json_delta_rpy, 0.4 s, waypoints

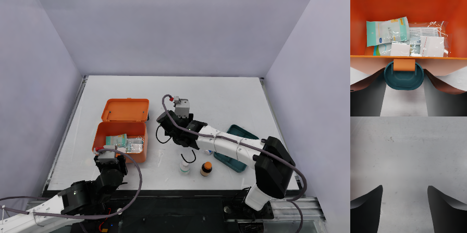R 321 -22 131, 78 1 -63, -2 -100 -3, 60. L 186 232 106, 94 0 -33, 1 -100 2, 49. Camera -96 9 839, 56 -2 -83, -2 -100 2

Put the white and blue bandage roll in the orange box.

{"right": {"position": {"x": 11.8, "y": -130.2, "z": -56.0}, "rotation": {"roll": -2.4, "pitch": 1.5, "yaw": -35.0}, "grip": 0.70}, "left": {"position": {"x": -1.0, "y": 2.0, "z": -1.1}, "rotation": {"roll": 1.5, "pitch": 0.4, "yaw": -0.4}, "grip": 0.06}}
